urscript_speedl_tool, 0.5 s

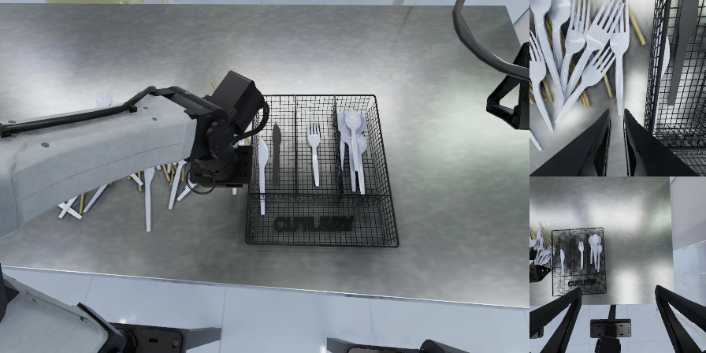R 264 241 189, 3 87 49, 100 1 -7, 98. L -92 520 251, 0 98 18, 100 0 -3, 20. Camera 560, -4 90 43, 100 5 0

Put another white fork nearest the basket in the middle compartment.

speedl(in_tool([0.000, 0.000, 0.000, 0.00, 0.00, 0.00]), a=5) # right
rq_move(0) # right
speedl(in_tool([-0.006, -0.001, 0.029, 0.00, 0.00, 0.00]), a=5) # left
rq_move(205) # left
